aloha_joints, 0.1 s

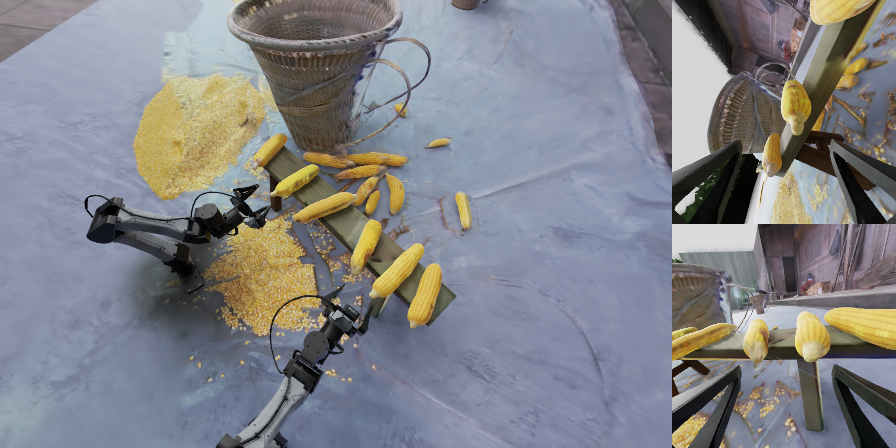R joints 23 76 39 39 5 8, 400 -198 281, 95 30 3, 31 -94 -15, 95. L joints -28 63 30 37 -37 73, 355 275 278, 99 15 5, 9 -32 -94, 94. Camera 189 -399 1102, 32 44 -84, 81 -58 0
[-0.491, 1.108, 0.528, 0.638, -0.645, 1.267, 0.96, 0.403, 1.324, 0.677, 0.680, 0.089, 0.145, 0.96]

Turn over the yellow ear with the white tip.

[-0.489, 1.130, 0.512, 0.655, -0.585, 1.363, 0.96, 0.424, 1.326, 0.652, 0.698, 0.042, -0.381, 0.97]
